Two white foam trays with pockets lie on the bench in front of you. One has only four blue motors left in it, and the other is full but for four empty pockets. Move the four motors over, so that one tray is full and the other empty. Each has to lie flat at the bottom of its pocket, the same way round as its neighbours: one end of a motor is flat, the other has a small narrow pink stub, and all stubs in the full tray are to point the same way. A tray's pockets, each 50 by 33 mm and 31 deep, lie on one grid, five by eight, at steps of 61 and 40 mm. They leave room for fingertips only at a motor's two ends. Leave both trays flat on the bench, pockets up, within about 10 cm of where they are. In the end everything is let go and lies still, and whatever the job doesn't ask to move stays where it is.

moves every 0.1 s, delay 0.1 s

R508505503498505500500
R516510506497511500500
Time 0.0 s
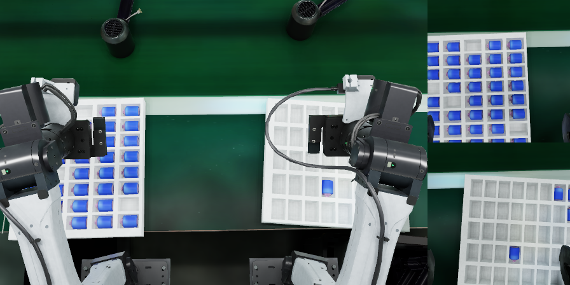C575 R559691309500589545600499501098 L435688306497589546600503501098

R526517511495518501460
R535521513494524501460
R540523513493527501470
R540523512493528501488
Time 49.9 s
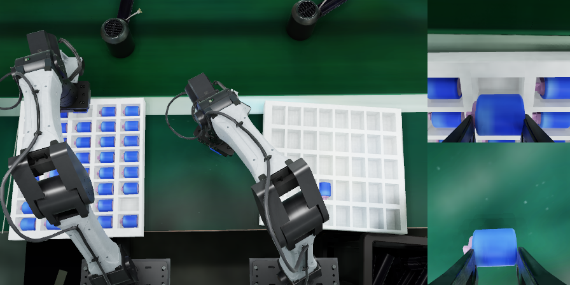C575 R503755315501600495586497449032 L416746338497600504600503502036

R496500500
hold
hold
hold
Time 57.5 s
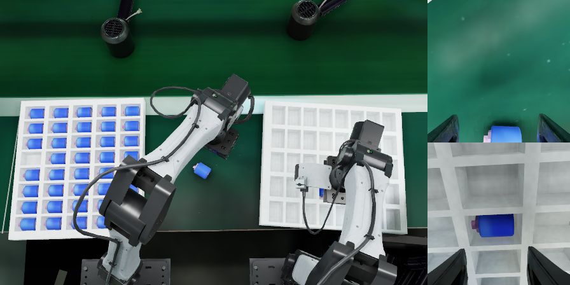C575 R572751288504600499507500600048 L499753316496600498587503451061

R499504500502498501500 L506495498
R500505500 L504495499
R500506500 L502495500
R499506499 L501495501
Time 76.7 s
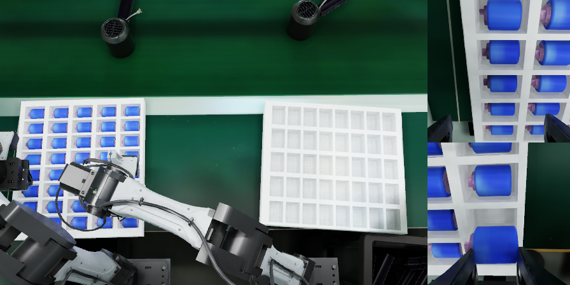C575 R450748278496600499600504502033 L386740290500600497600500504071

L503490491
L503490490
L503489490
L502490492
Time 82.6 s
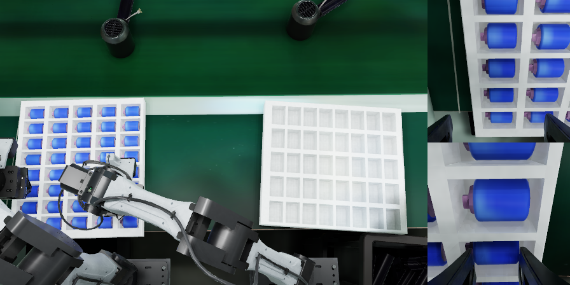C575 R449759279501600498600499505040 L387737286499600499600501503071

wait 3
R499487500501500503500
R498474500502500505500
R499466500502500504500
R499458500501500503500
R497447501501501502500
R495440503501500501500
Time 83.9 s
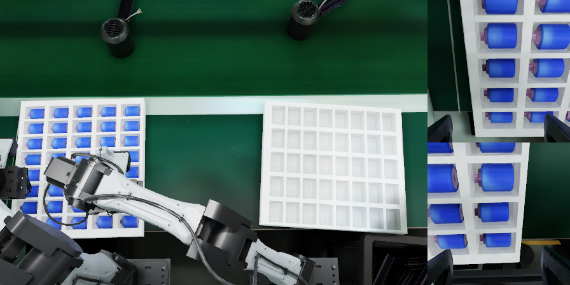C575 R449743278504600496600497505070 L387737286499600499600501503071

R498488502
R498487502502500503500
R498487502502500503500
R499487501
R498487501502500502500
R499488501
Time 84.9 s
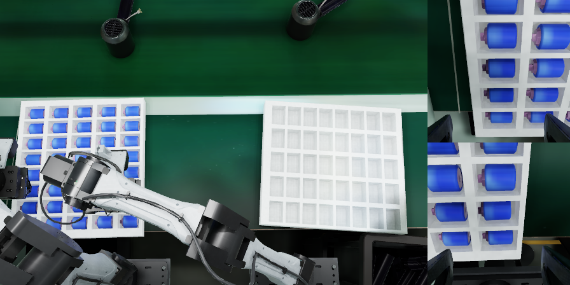C575 R448741279503600496600497505070 L387737286499600499600501503071

R501495502
R501495502
R501496501
R500496501
hold
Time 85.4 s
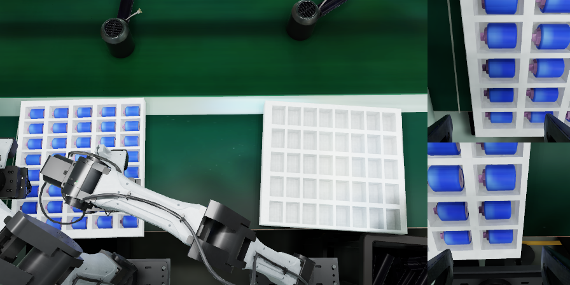C575 R448740279502600497600498505070 L387737286499600499600501503071

hold
hold
hold
hold
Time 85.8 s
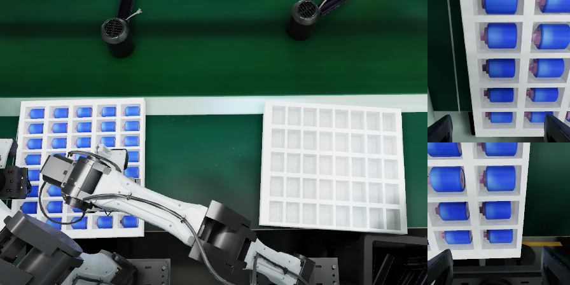C575 R448740279502600497600498505070 L387737286499600499600501503071

hold
hold
hold
hold
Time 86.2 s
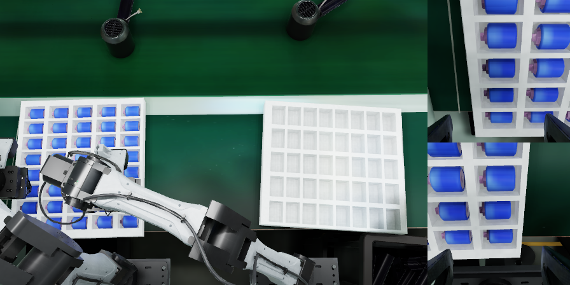C575 R448740279502600497600498505070 L387737286499600499600501503071

hold
hold
hold
hold
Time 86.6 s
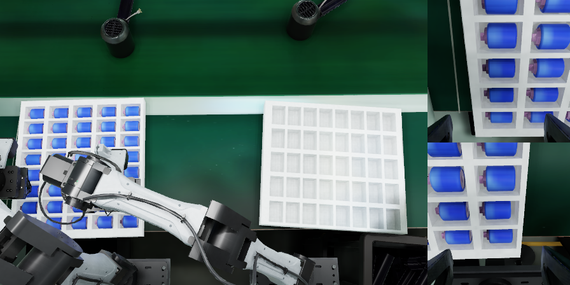C575 R448740279502600497600498505070 L387737286499600499600501503071

done
